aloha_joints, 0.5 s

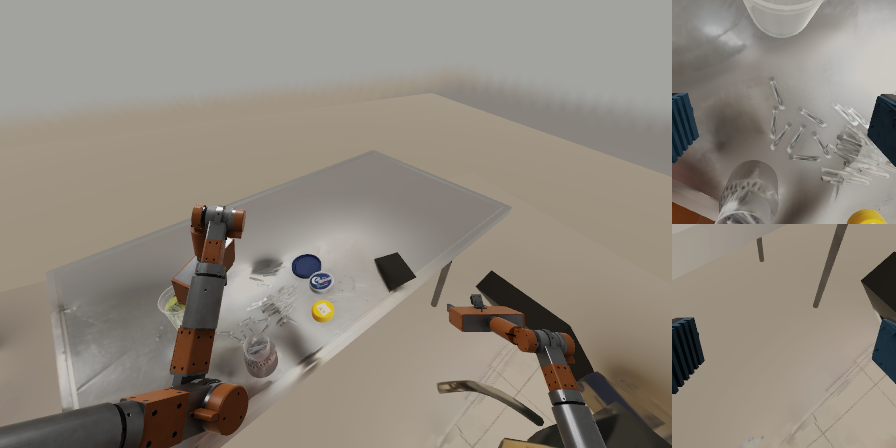R joints 110 -78 -87 -79 15 51 -7, 605 -396 41, 76 -2 -65, -1 -100 2, 88. L joints -124 -114 92 -88 37 116 -67, 548 326 179, 12 22 -97, 94 -33 4, 88. Torso joints 229. Base. Camera 58 2 787, 79 0 -61, 0 -100 0
[-2.172, -1.998, 1.607, -1.528, 0.647, 2.023, -1.171, 1.00, 1.926, -1.356, -1.513, -1.380, 0.258, 0.896, -0.118, 1.00, 0.229, 0.000, 0.000, 0.000]

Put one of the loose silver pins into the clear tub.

[-2.158, -1.906, 1.381, -1.314, 0.396, 1.852, -1.500, 1.00, 1.926, -1.356, -1.513, -1.380, 0.258, 0.896, -0.118, 1.00, 0.229, 0.000, 0.000, 0.001]
